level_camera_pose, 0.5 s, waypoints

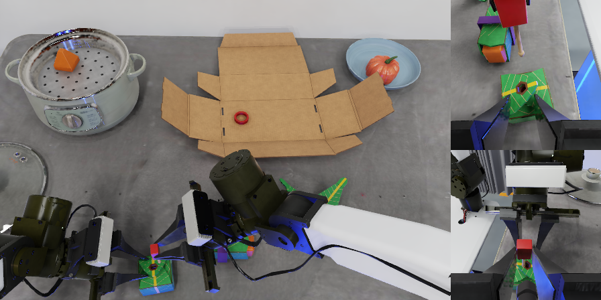R -91 547 194, -85 50 -16, -18 1 98, 16. L -136 633 194, 75 65 10, 5 9 -99, 23. Camera 689, 1 82 57, 100 -1 0
R477637299415550484482501598016 L466658299575565510505509401023

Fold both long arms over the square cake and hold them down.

R474641299415550485482499598000 L465660298574567509505508400021
